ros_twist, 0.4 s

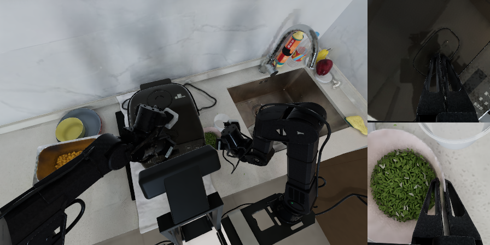R 292 -243 34, 58 -2 -81, -29 -94 -18, 4. L 321 -10 222, 30 -43 -85, -83 -56 0, 0. Camera 133 8 759, 37 -15 -92, -36 -93 1

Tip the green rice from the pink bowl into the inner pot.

right_twist: {linear: {x: -0.031, y: -0.024, z: 0.027}, angular: {x: 0.00, y: 0.00, z: -0.01}}
right_gripper: {position: 0.000}
left_twist: {linear: {x: -0.083, y: 0.057, z: 0.061}, angular: {x: -0.49, y: -0.38, z: 0.19}}
left_gripper: {position: 0.000}
